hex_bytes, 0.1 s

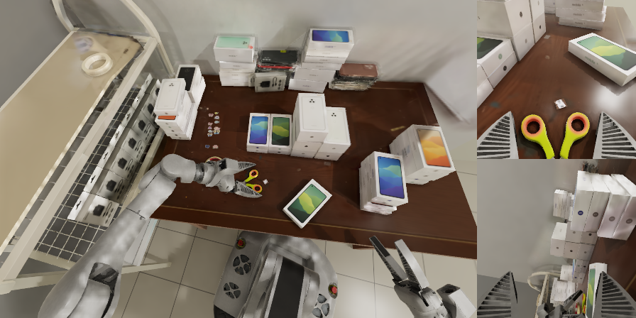R 374 626 32, -37 -10 92, 8 99 14, 119. L 19 736 264, 77 63 10, 13 0 -99, 117. Base. Camera 756, -6 90 44, 100 7 0

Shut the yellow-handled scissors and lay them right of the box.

8008008008008008000007F180D8088008008001B6800800800
